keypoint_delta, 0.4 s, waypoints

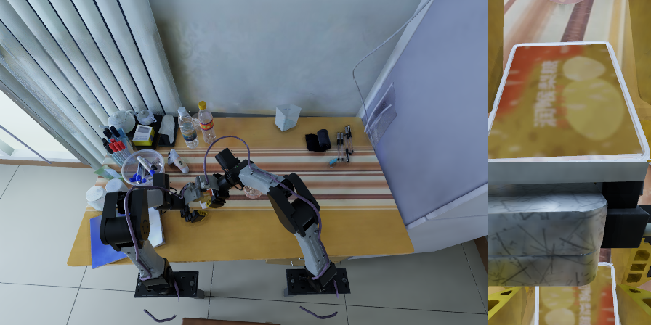R -153 911 378, -73 64 -23, -27 3 96, 63. L -171 956 370, 81 55 20, 26 -2 -97, 88. Camera 971, -1 87 50, 100 1 0

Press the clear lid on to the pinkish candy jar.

R515473497510499468501511529 L460446474507501528475500527
